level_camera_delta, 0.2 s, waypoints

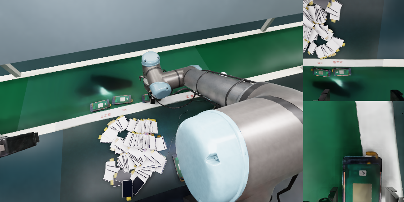R -2 721 440, 0 100 0, 13 0 -99, 72. L -305 319 77, -11 89 45, -97 1 -25, 87. Camera 735, 0 87 50, 100 0 0

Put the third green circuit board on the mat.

R500498499500500500473 L500500500500500500501
